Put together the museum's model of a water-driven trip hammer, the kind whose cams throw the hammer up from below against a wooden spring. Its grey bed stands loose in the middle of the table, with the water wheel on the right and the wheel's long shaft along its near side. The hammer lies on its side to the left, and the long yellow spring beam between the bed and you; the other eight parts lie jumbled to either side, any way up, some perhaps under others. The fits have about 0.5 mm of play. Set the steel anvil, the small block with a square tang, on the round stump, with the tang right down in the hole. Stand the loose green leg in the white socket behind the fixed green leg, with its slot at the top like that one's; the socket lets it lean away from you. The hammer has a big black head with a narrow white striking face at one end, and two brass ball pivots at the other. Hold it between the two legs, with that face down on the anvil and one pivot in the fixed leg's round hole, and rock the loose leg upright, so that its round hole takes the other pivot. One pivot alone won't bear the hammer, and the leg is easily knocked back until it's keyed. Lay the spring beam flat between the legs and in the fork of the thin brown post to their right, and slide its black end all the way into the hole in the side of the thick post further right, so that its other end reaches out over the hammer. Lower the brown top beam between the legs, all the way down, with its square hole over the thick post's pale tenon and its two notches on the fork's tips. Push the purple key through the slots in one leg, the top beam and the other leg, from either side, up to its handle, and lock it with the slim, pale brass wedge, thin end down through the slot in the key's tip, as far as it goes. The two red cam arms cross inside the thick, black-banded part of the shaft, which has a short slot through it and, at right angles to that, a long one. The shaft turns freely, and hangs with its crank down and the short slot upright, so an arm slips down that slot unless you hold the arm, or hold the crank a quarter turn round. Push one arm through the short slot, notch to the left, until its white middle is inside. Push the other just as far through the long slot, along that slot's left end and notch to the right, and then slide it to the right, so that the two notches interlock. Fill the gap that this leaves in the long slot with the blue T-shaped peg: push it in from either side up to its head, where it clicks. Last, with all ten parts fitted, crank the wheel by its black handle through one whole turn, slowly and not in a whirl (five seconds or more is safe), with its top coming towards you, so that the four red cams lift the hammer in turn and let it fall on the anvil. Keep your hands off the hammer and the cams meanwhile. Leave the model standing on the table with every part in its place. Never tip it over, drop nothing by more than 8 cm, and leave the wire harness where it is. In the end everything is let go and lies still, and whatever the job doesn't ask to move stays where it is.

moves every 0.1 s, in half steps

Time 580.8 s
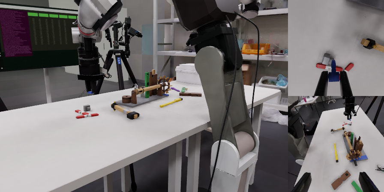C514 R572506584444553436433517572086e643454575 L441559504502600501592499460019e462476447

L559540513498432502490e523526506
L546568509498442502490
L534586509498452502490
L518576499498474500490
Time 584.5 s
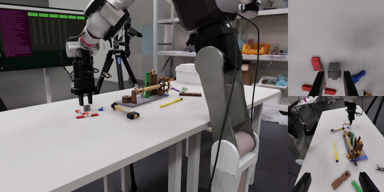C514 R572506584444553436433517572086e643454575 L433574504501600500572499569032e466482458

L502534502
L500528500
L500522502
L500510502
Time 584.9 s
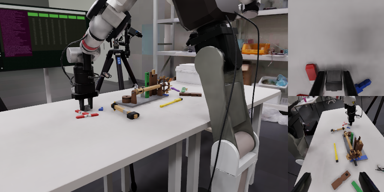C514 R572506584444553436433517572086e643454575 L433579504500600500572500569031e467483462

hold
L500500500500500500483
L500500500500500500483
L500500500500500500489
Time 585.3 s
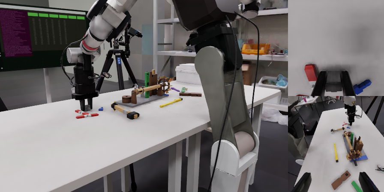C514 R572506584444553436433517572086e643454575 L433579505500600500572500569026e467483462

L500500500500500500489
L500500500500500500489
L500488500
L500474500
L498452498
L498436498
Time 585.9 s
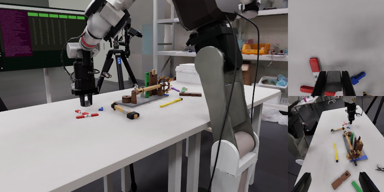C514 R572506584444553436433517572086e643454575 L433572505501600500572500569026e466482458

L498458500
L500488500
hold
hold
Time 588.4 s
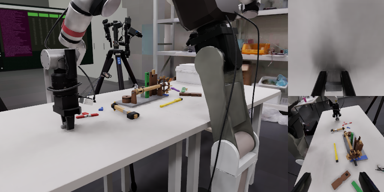C514 R572506584444553436433517572086e643454575 L430579447500600500571500429026e466467424

hold
hold
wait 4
R478542499510500500500 L498500500500500500514
R453584499518498501500 L500500500500500500512
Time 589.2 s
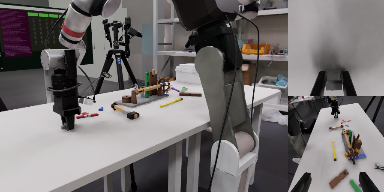C514 R569512584444556439433513573086e641456575 L430579447500600501571500429032e466467424

R453578495518496501460e476520514 L500500500500500500508
R464558500516498501460e484502517
R462572500524496500463 L500474500
R449594498533494501483 L500446500
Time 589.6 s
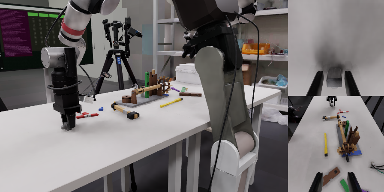C514 R560528584445566448431501573039e637461576 L430575447500600501571501430037e465465422

R443598495535492501494 L497428496486502514500
R441598497535492501500 L501424496472502527500
R441598497533494501500 L509450503463504536500
R441600497532494499500 L505476503458504541500
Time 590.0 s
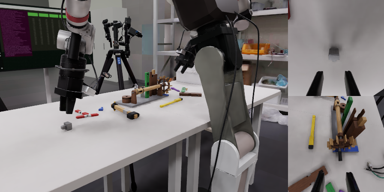C514 R549549584448577464428483567036e629472574 L429563446479595478571500430037e464458419

R445594496526494498500 L508514511458502541500
R447586496518496499500 L504538514460502541500
R469548499510498500500 L507530509479500521500
R490512498 L503508506495500505500
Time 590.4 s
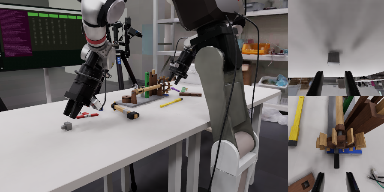C514 R541563584449581472426476563036e621480572 L430568447460582460571500429037e468472427

L495498497
hold
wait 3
L498512500500496500500
L498526500500492500500
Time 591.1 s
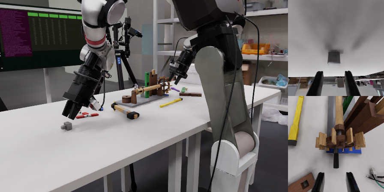C514 R541563584449581472426476563036e621480573 L430569447460582458572500431037e468473429

L502534502
L502534500e494510523
L502528500e489504522
L498520500
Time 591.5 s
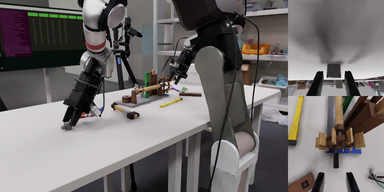C514 R541563584449581472426476563036e621480573 L430575447461582458573500432037e468476433

L500512502
L502506502
L500502502500500498477
L500502502500500498477
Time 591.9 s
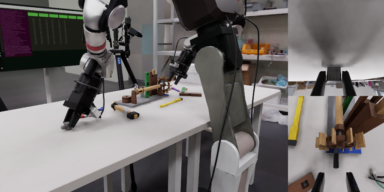C514 R541563584449581472426476563036e621480573 L430576447461582458573500432026e468476434

L502500502500500500487
L502500502502500500489
L502502500500500500489
L502502498500500500489
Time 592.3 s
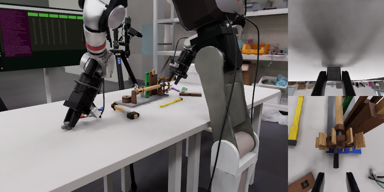C514 R541563584449581472426476563036e621480573 L430576447461582458573500432026e468476433

L502488498
L502476500
L498450498
L498434498e466448477
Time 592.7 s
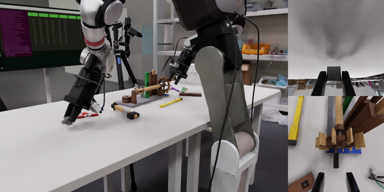C514 R541563584449581472426476563036e621480573 L430570447461582458573500432026e466473431

L498456498e474462488
L498486500
hold
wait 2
L515492530521500480490
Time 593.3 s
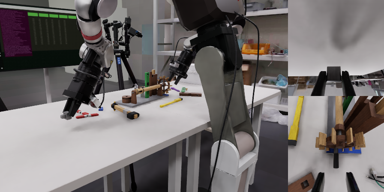C514 R541563584449581472426476563036e621480573 L431566448464584461573500432026e463467429

L534484560542500461490
L539476579550500458490
L546480584550498456490
L549482594537498468490
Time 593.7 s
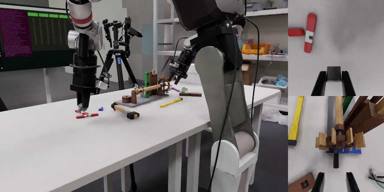C514 R541563584449581472426476563036e621480573 L440563464492599492573500432026e459458425

L547482596525496480490
L555486605512498488490
L550488601502498498490
L555490607499500504490
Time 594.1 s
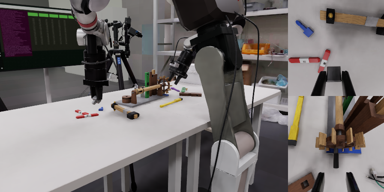C514 R541563584449581472426476563036e621480573 L451560484499600498575499434026e459464431

L557492606497500505490e511564571
L557494608506500497490
L557494606513500492490
L552496597529500477490
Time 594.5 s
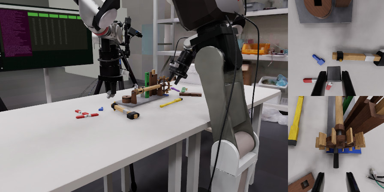C514 R541563584449581472426476563036e621480573 L464559506504600504575500434026e462474442

L552496597545500463490
L538498577550496458490
L537498565552496455490
L528500552550494456490
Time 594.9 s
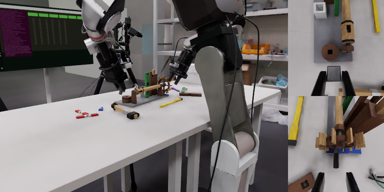C514 R541563584449581472426476563036e621480573 L473558522534586539575501434026e465477441

L524498551551494453490
L519504542542496461490
L516506536535496466490
L507516521519496481490
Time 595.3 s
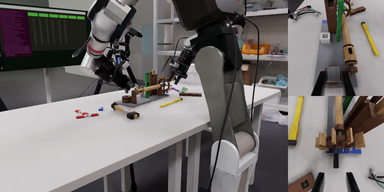C514 R541563584449581472426476563036e621480573 L478559530552560560576500435026e472485445

L498524510507496495490
L496516503
L498504502
L498496502
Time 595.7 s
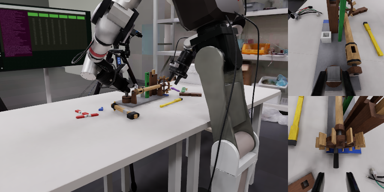C514 R541563584449581472426476563036e621480573 L477562530552559562576500435026e474486448

L500496502
L498498502
hold
hold
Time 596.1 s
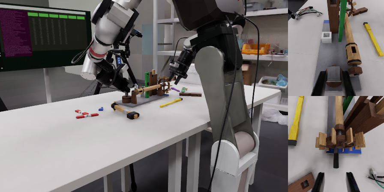C514 R541563584449581472426476563036e621480573 L477562530552559562576500436026e474486448

hold
hold
L500502502
L500504502
L500504502
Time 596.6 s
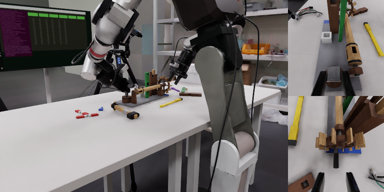C514 R541563584449581472426476563036e621480573 L477562530552559562576501435026e474487449

L500504500
L500506500
L500506500
L500504502
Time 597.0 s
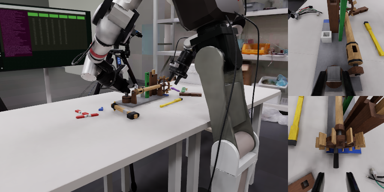C514 R541563584449581472426476563036e621480573 L477563530552559562576501435026e475487450

L500504502
L500506500
L500506500
L500506500
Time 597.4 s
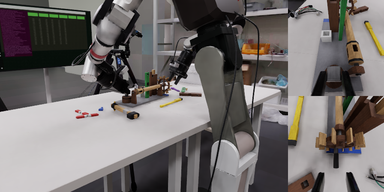C514 R541563584449581472426476563036e621480573 L477564530552559562576501435026e475487450

L500504500
L500506500
L500506502
L500506502
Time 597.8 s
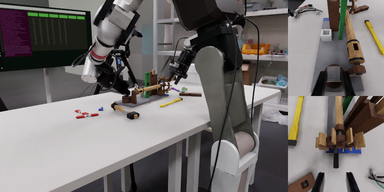C514 R541563584449581472426476563036e621480573 L477565530552559562576501435026e475487451

L500506500
L502506500
L502506500
L500506502
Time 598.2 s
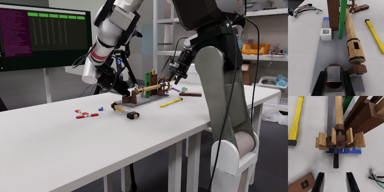C514 R541563584449581472426476563036e621480573 L477567530552559562576501435026e475488452

L500506502
L500506502
L502506500
L502504500
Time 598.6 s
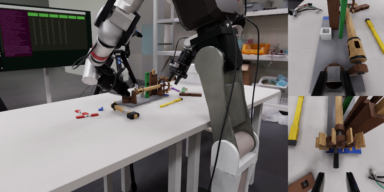C514 R541563584449581472426476563036e621480573 L477567530552558562576501435026e475488453

L500500500
hold
hold
hold
